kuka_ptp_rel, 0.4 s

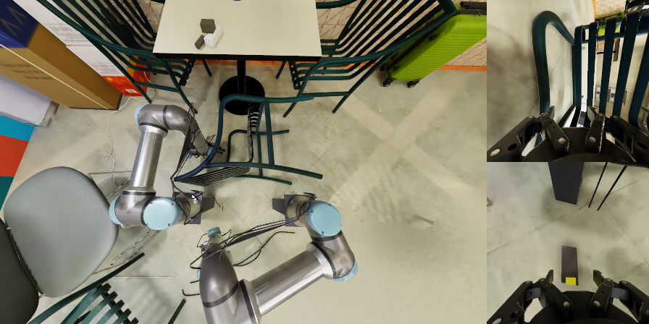R joints 201 -12 90 -167 -100 -84, -288 217 97, 17 3 -98, 26 -97 1, 88. L joints 88 0 96 -163 -153 -159, 428 184 122, -20 -89 -42, -3 -42 91, 75. Camera 76 -3 1250, 23 1 -97, 2 -100 -1

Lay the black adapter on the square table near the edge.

R: PTP_REL {A1 0.05, A2 -0.06, A3 -0.09, A4 0.39, A5 -0.14, A6 0.27}
L: GRIP(74.7)
